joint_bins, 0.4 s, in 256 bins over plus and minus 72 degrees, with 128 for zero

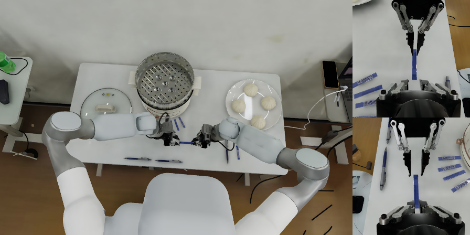R joints 12 44 -79 89 39 -17 -36, 428 -83 59, -1 50 -87, 100 2 0, 10. L joints -23 -59 94 -89 -60 17 21, 427 -10 57, 2 -50 -87, -100 -3 0, 26. Camera 59 -9 1381, 35 1 -93, 7 -100 1

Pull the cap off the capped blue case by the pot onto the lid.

128 128 128 128 128 128 128 0 128 127 128 128 128 128 128 0
